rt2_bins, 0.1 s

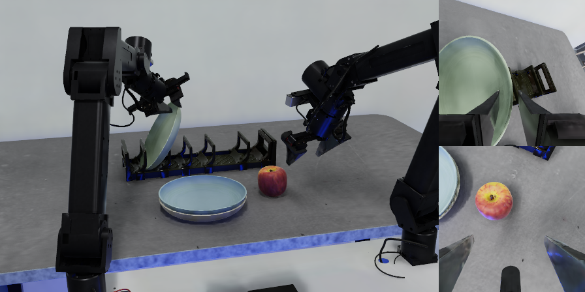R 291 -188 110, 44 20 -88, 40 -91 0, 90. L 525 71 179, 56 -57 -60, -28 -81 51, 24. Camera -813 271 558, 92 -22 -34, -23 -97 0

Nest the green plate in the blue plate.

0 128 128 128 128 128 128 0 128 127 128 128 128 128 208
